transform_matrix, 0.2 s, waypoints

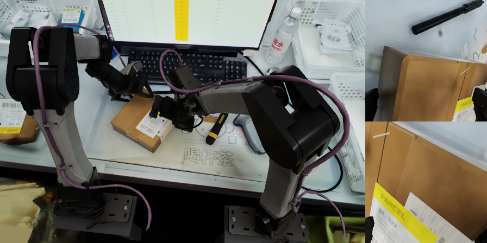R 280 77 41, 15 53 -84, -2 -84 -54, 90. L 352 165 49, 3 -62 -78, -15 -78 61, 90. Camera -103 -7 709, 50 3 -87, 10 -100 2
right matrix: 0.989 -0.020 0.149 0.280 -0.096 -0.844 0.528 0.077 0.115 -0.536 -0.836 0.041; gripper: 0.090
left matrix: 0.989 -0.148 0.027 0.352 -0.099 -0.777 -0.622 0.165 0.113 0.612 -0.783 0.049; gripper: 0.090

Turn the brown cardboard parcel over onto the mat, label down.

right matrix: 0.984 0.019 0.179 0.283 -0.091 -0.807 0.584 0.089 0.155 -0.591 -0.792 0.077
left matrix: 0.992 -0.129 0.016 0.345 -0.087 -0.746 -0.660 0.160 0.097 0.653 -0.751 0.077
